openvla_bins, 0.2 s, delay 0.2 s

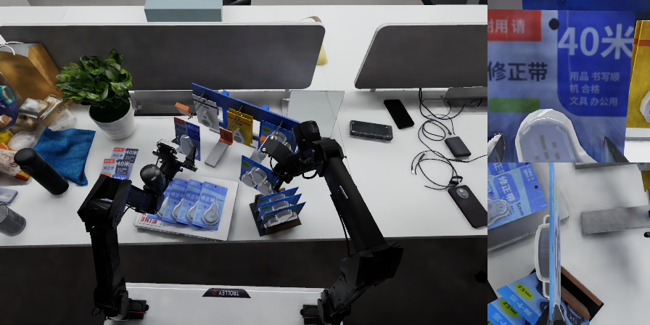R 91 30 880, -47 24 85, 52 -71 48, 2. L -202 -66 1040, 42 -80 42, 91 36 -22, 69. Camera 987, 1 -54 -84

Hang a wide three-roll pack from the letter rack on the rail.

128 128 128 128 128 128 0 130 123 130 129 128 128 80
